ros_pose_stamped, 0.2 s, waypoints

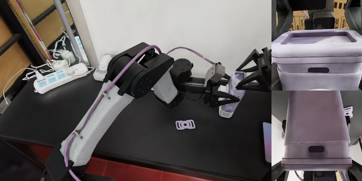R 334 -221 165, 10 68 -73, -98 20 5, 69. L 332 -220 109, -17 -98 8, -98 17 0, 72. Camera -81 0 562, 64 17 -75, 16 -98 -8
right_pose: {position: {x: 0.3338, y: -0.2210, z: 0.1646}, orientation: {x: -0.581, y: 0.725, z: 0.250, w: 0.272}}
right_gripper: {position: 0.0694}
left_pose: {position: {x: 0.3317, y: -0.2205, z: 0.1090}, orientation: {x: 0.438, y: -0.520, z: 0.470, w: 0.563}}
left_gripper: {position: 0.0718}

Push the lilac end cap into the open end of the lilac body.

right_pose: {position: {x: 0.3305, y: -0.2236, z: 0.1646}, orientation: {x: -0.574, y: 0.706, z: 0.264, w: 0.321}}
right_gripper: {position: 0.0294}
left_pose: {position: {x: 0.3311, y: -0.2210, z: 0.1103}, orientation: {x: 0.436, y: -0.520, z: 0.472, w: 0.562}}
left_gripper: {position: 0.0310}
